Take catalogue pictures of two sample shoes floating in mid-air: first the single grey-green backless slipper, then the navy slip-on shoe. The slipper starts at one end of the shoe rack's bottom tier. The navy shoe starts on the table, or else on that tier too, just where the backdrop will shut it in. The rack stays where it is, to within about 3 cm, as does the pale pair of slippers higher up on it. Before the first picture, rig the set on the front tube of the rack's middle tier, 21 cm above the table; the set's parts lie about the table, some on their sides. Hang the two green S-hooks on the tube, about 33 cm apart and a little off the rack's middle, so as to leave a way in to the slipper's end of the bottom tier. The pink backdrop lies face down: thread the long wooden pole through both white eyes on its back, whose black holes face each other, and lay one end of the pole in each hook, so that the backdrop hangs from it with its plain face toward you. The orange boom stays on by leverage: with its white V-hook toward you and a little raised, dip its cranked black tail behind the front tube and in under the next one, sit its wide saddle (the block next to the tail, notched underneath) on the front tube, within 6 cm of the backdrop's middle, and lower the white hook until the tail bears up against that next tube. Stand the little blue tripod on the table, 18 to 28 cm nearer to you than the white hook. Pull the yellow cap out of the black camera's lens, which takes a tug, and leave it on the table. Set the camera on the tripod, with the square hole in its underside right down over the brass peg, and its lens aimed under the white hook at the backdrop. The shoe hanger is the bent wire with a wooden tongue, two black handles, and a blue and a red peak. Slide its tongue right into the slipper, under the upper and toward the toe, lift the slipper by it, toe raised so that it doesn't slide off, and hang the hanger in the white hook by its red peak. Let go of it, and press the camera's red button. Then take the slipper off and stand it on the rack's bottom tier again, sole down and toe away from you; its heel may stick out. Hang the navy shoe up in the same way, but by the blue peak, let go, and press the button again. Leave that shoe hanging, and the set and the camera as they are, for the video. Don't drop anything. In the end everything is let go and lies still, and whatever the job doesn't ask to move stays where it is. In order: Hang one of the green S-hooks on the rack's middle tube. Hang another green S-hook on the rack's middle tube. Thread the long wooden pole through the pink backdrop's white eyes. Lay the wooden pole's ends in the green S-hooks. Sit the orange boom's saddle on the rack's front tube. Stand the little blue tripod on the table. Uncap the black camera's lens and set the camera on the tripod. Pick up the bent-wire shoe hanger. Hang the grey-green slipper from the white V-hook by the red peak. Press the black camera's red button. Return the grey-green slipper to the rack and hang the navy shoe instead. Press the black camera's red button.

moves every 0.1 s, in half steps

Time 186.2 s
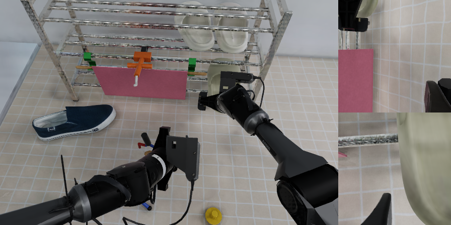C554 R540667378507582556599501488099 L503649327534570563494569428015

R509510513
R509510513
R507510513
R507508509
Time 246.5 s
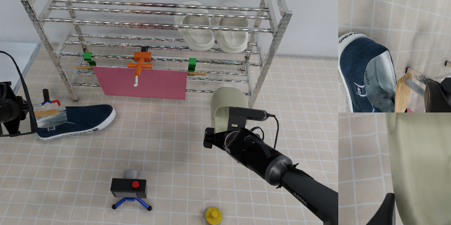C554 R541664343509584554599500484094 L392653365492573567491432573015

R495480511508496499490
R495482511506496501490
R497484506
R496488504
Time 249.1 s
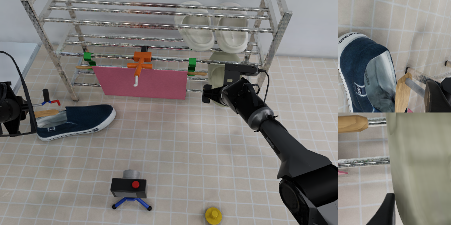C554 R543661381507579561599501487093 L392653365492573567491432573015

R511528527
R510528519
R509530511
R507530505
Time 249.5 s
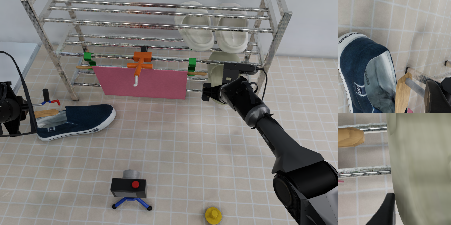C554 R543664385508579560599500487093 L392653365492573567491432573015

R506530503
R506526503
R507524505
R507526505
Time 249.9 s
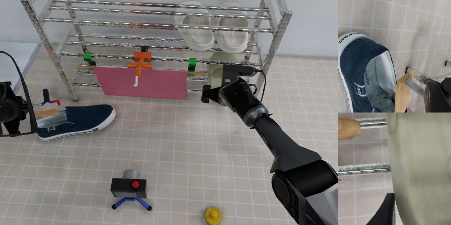C554 R543666385508580560599500487093 L392653365492573567491432573015

R507526505
R506524503
R506520501
R508518499
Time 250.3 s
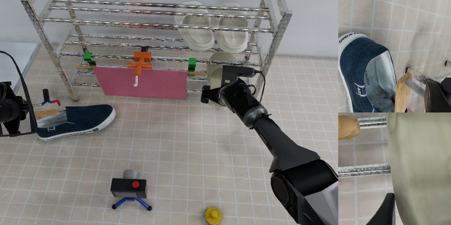C554 R543667385507580560599501486093 L392653365492573567491432573015

R508516499
R508516499
R508514501
R508514501
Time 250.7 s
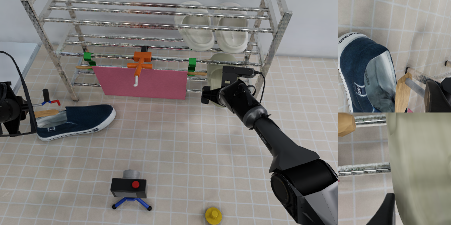C554 R543668385508580559599500486093 L392653365492573567491432573015

R506510499
R502506500
hold
hold
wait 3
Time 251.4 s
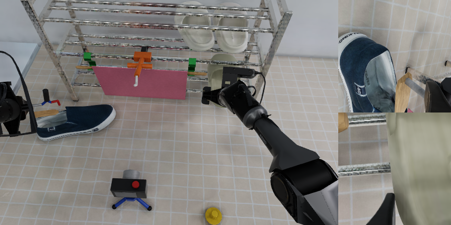C554 R544669386508580560599500486093 L392653365492573567491432573015

R500502498498500500514
R500502500498500500507
R502502500498500500506
hold
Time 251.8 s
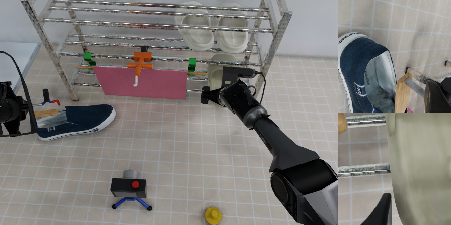C554 R544669386508580560599500486099 L392653365492573567491432573015

hold
hold
hold
R500504496
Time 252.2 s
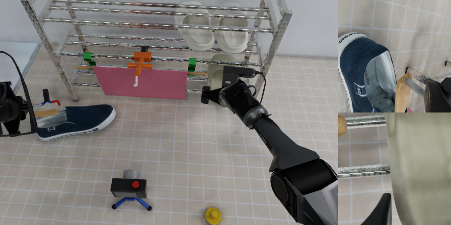C554 R544669386508580560599500486099 L392653365492573567491432573015

R499494490 L506510501
R498484482 L512520503500498500490
R497462466 L523528508
R493442452 L535536512500496500490
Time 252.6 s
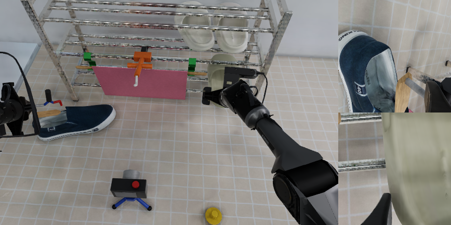C554 R545668384509581558599499486099 L393654366491573568491432573015

R490430447 L546538517
R486430445 L550538521
R488448457 L555536523
R491464467 L559538522
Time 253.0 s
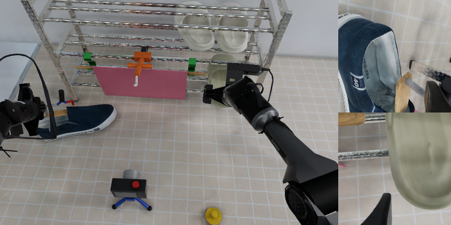C554 R543656376509580559599500486099 L401659370490573568490432572015

R494480479 L546530513
R497492486 L539524512
R497494490 L537520512
R497496492 L533516511
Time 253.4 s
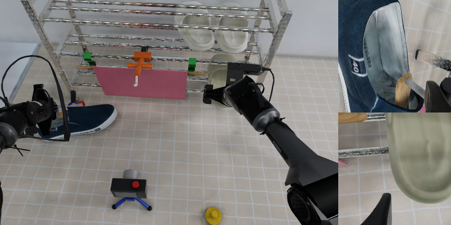C554 R543655375509580559599499486099 L408663372490574567490432573015

R497496492 L529514509
R497494492 L525510509
R495496494 L519508508
R496496496 L519506508
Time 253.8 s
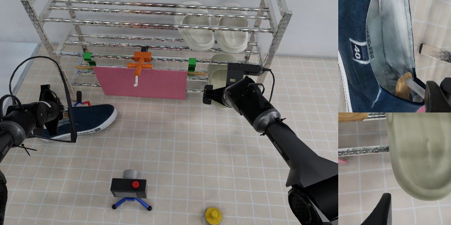C554 R543655374508580559599500486099 L411665373490574566489433573015

L517504510
L519504510
L515502511
L515500511
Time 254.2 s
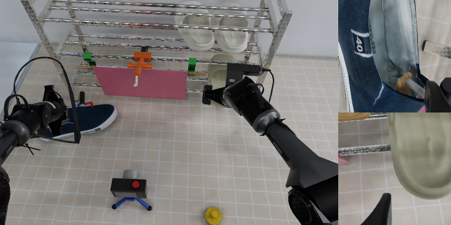C554 R542655374508580559599500486099 L413666373489575566489433574015

L515498511
L515498511
L515498509
L513498507
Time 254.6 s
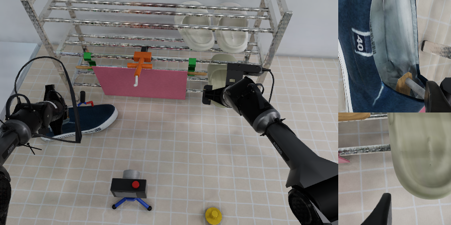C554 R542655374508580559599500486099 L413666374489574566489433574015

L513498507
L513498507
L513498507
L511498505
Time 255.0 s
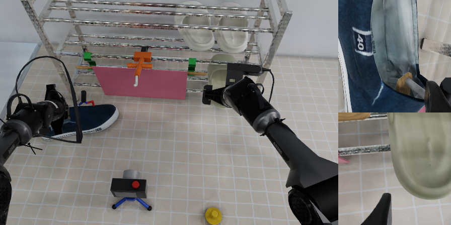C554 R543655374508580559599500486099 L414666374489574567490433573015

L506500503
hold
hold
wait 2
L500500500502500496490
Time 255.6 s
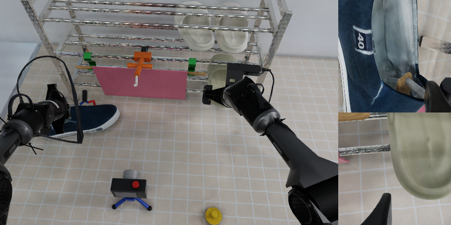C554 R543655374508580559599500486099 L415666375490573567490432573015

L500498498
L496494498503500492490
L494490497505498487490
L489486493507498485490
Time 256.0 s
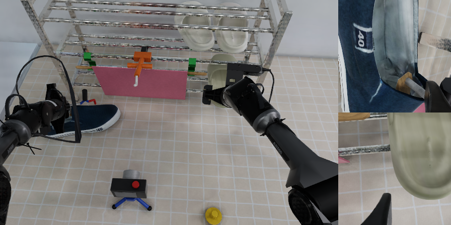C554 R543655374508580559599500486099 L415665375493573568488432572015

L489480493508498483490
L489476489510500481490
L489468489512500481490
L489458489514498478490
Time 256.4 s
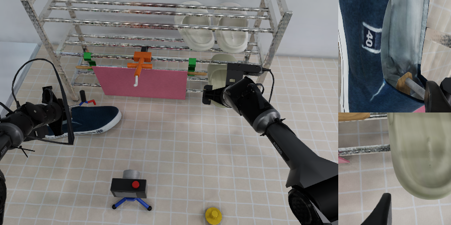C554 R543655374508580559599500486099 L415666374501572569483432571015

L487450491516496476490
L485442489519496472490
L484436486521496466490
L486422479524498459490
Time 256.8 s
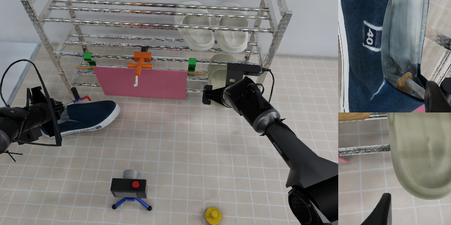C554 R543655374508580559599500486099 L412662372510567574471431566015

L488408477525498453490
L506402459524504457490
L526402443520508464490
L558414416514518478490
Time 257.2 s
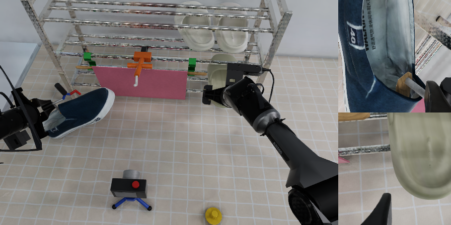C554 R543655374508580559599500486099 L411652365522558579458432561015

L582426395511524491490
L602434381508528499490
L612440374504532504490
L631438420503536506490
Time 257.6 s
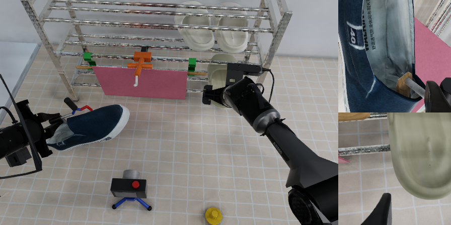C554 R543655374508580559599500486099 L424645349531557576468431564015

L645438467501538506490
L641438526501536506490
L627434565503530506490
L597440581504520504490
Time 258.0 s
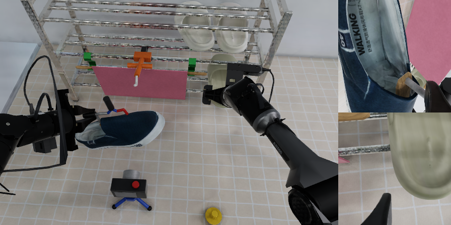C554 R543655374508580559599500486099 L451638350546561564492431572015

L576450577504512502490
L550458555504508500490
L534462539504504500490
L516466520
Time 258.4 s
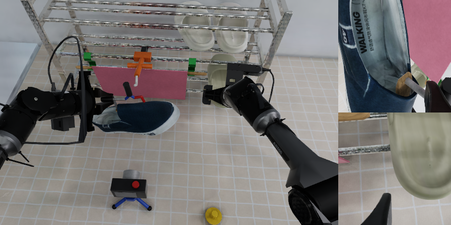C554 R543655374508580559599500486099 L459636359548563561499431572015

L507470509504498496490
L502472502503498494490
L500470502505498493490
L500470502505498493490
L500470502505498493490
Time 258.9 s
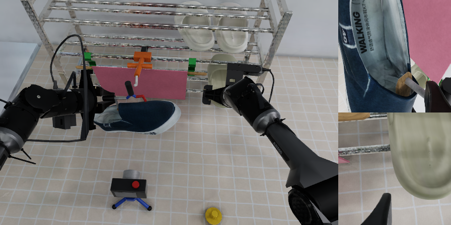C554 R543655374508580559599500486099 L460636359548564560500431573015

L500472502505498493490
L500476500504498496490
L500482500
L498488498
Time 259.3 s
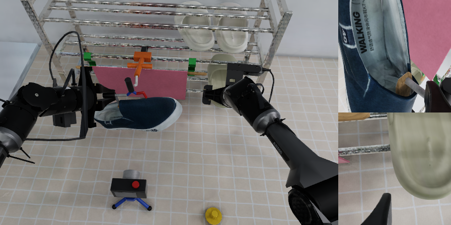C554 R543655374508580559599500486099 L461633360549562561498430572015

L498494498
hold
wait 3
L501502508
L500500518
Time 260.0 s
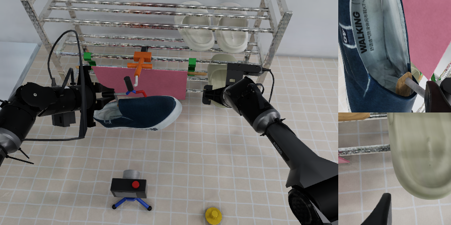C554 R543655374508580559599500486099 L460632360549561562498430571015

L501500532
L502504542
L501512548
L501514548
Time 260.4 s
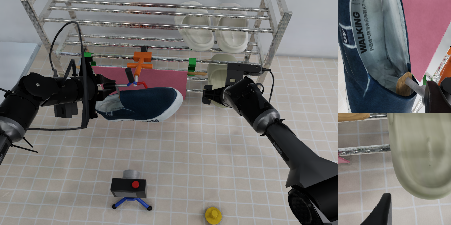C554 R543655374508580559599500486099 L461630366550560562497429571015

L500518542
L500522536
L498530522
L499534514
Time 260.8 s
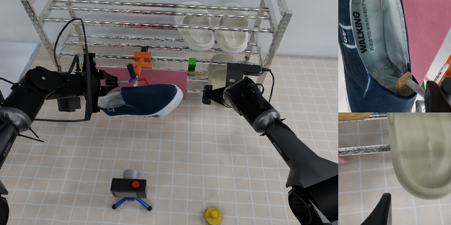C554 R543655374508580559599500486099 L461633371550561562497430572015

L499534510
L499536508
L497534506
L497534506
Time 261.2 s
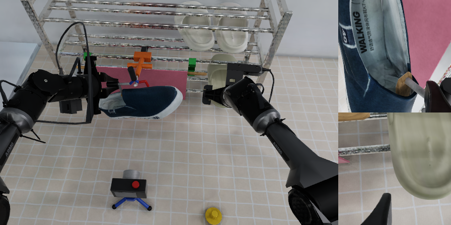C554 R543655374508580559599500486099 L461635371550561562498430571015

L499534506
L499532506
L498532504
L498532504
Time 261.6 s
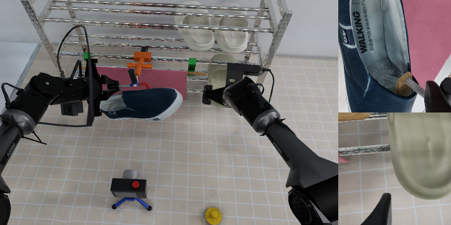C554 R543655374508580559599500486099 L461638371549561562497430571015

L498528504
L498524504
L496522502
L496522502
L498522502
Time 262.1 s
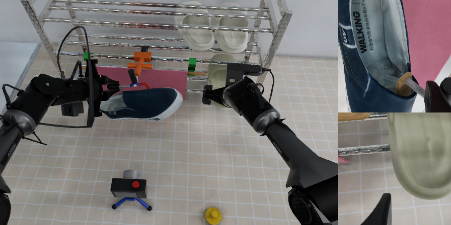C554 R543655374508580559599500486099 L461638371549560563497429571015

L498522502
L498520502
L498518500
L500514498
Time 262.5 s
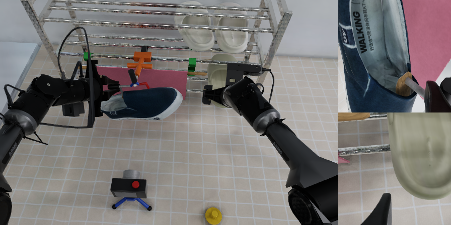C554 R543655374508580559599500486099 L461639372549560563496429571015

L500512498
L500512498
L498510498
L498510496
L500508496
L500508496
L500508496
L500508496
L502508496
L502506498
L500506498
L500506498
L502504498
R502500500500500500460 L502504498500500500526
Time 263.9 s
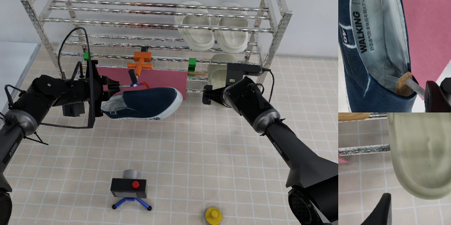C554 R543654374508580559599500486092 L461639372549560563496429571017

R500500500500500500460 L500504498500500500526
R500500500500500500460 L500502500500500498520
R500500500500500500460 L500488504
R500500500500500500460 L501486506
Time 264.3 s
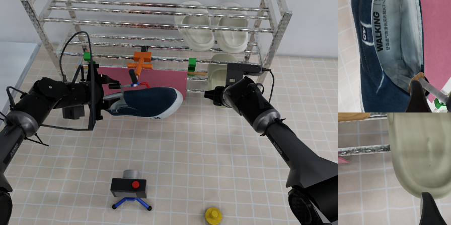C554 R543654374508580559599500486037 L461642371549562561499430572040

R500500502500500500464 L501486506
R500500500500500500480 L502486504
L500488504
L500490504
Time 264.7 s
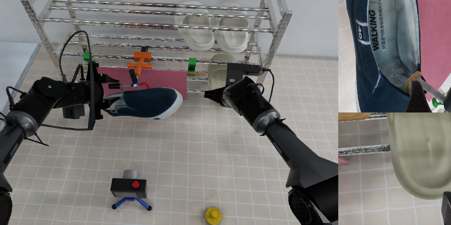C554 R543654374508580559599500486000 L461641371550561562497430571040

L500492504
L500496502
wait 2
R493494493500498500500 L493492491
R484488484498494500500 L486484483
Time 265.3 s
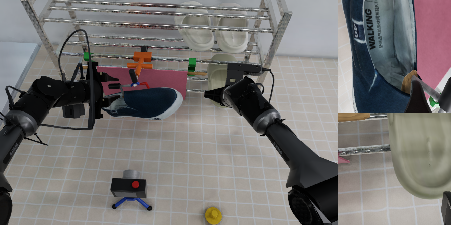C554 R542654374508580559599500486000 L461640372550560562496430571040

R461472458494486499500 L472466463502500504500
R443460435492480497500 L464456443503504506500
R424450405487470495500 L468456425514518523500
R414442388485464495500 L475460418526532542500
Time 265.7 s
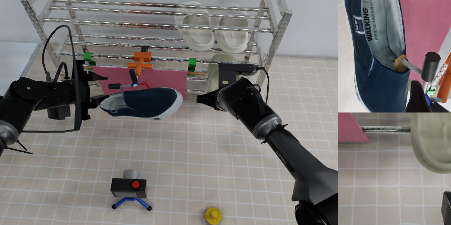C554 R535648366505582557600498495000 L456632366549559565498427568040

R415444374483460494500 L488470419536542557500
R420446367481458494500 L498476424543548564500
R416462364479452494500 L501480428545550568500
R412474364479446494500 L505480427547552568500
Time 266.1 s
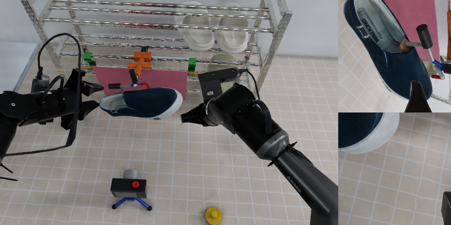C554 R520636342493587549597495522000 L454625352546558567541419542040

R395502374479440492500 L505478429547550568500
R381524384479438492500 L505478431549550567500
R371550403481438492500 L503478433549550567500
R367568419481440494500 L501478434549550569500
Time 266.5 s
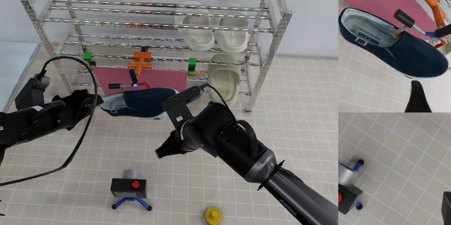C554 R502638324482591536584495554000 L455619342545555570574433505040

R370580429483444494500 L503478433549550569500
R374580431483448496500 L505478431547550570500
R391566439488456499500 L505482431545550566500
R406554445490462501500 L505484433543548564500
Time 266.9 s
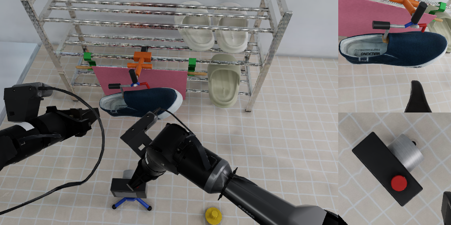C554 R484650313478595522566498575000 L456613331546551573588466468040

R432536461494474503500 L504490441536542557500
R451526473496482502500 L503492451531534549500
R469514487498490504500 L500500466522526536500
R478506496498494504500 L501504474515518525500
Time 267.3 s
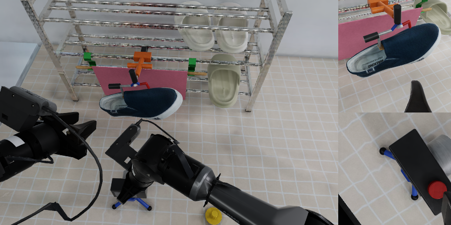C554 R478654308477596518558499581000 L456610324547549574585496448040

R484504500 L500510484506510516500
R486504499 L501510490501506506500
R488506499 L499510494
R488506499 L499510494
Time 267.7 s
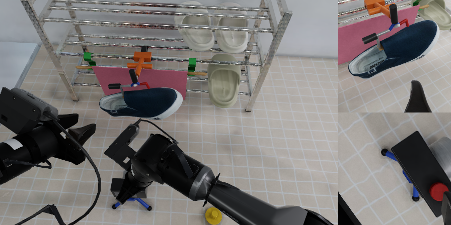C554 R478654308476596517558499582000 L456610323548549573584500446040

R488504501 L502510496
R492502501 L502508496
R496500500 L502508496
L500506498
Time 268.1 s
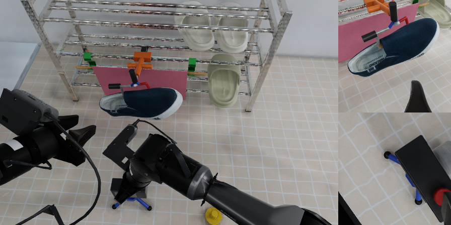C554 R476655308475595517557500582000 L456611323548549573584500445040

hold
hold
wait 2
R500506500
R500512500
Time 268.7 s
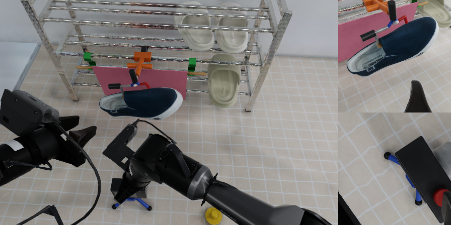C554 R476655308475595517557500582000 L456611323548550572583500445040

R500516498
R502522498
R504524498
R504520498
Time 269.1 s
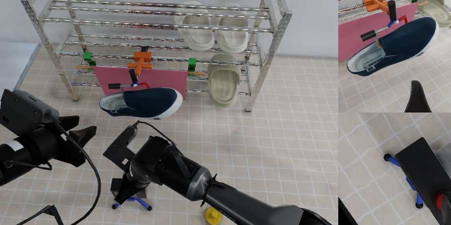C554 R476657308474595518557500582000 L456611323548550572583500445040

R504520498
R504520498
R506522497
R506524497
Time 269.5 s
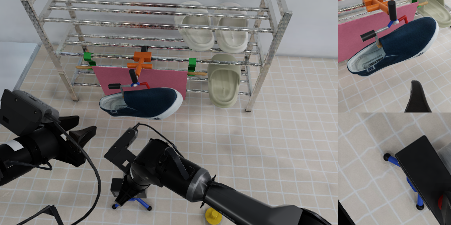C554 R476658308474595518557500582000 L456611323548550572583500445040

R506524495
R506522495
R508524495
R508526495
